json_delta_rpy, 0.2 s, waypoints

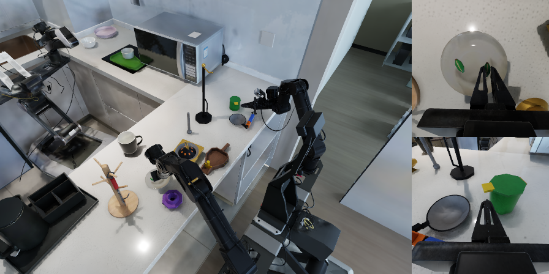R 456 -432 58, 86 46 -21, 46 -89 -8, 0. L 511 195 19, 40 -18 -90, -43 -90 -1, 10. Camera -49 611 996, 41 -55 -73, -80 -60 1

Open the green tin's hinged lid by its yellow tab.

{"right": {"position": {"x": 17.7, "y": 8.7, "z": -4.5}, "rotation": {"roll": -0.1, "pitch": -0.1, "yaw": 0.9}}, "left": {"position": {"x": -3.5, "y": -1.1, "z": 24.9}, "rotation": {"roll": 0.0, "pitch": 0.4, "yaw": 0.0}, "grip": 0.07}}
